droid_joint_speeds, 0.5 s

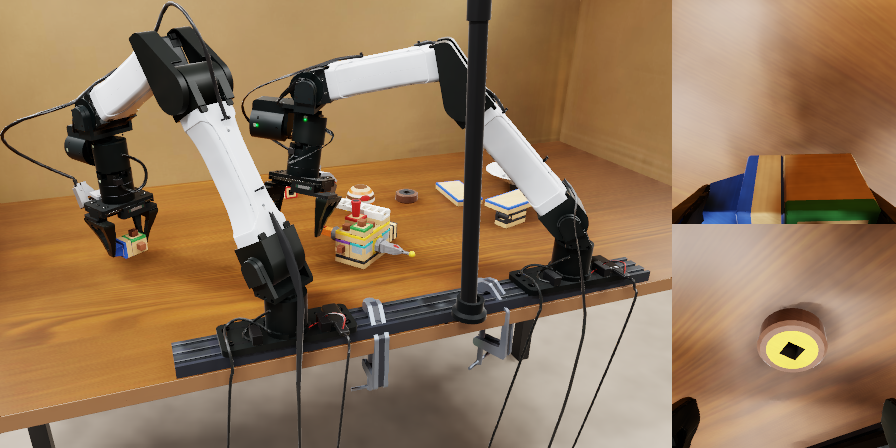R joints 58 134 121 -72 -13 101, 215 175 92, -17 20 -97, -69 -72 -3, 85. L joints 35 120 90 -60 0 2, 327 464 50, 1 -2 -100, 52 -85 2, 63. Camera -722 420 517, 87 -30 -40, -33 -95 -1

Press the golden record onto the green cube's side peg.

[0.00, 0.00, 0.01, 0.00, 0.00, 0.00, 0.11, 0.00, 0.00, 0.00, 0.00, 0.00, 0.00, 0.76]
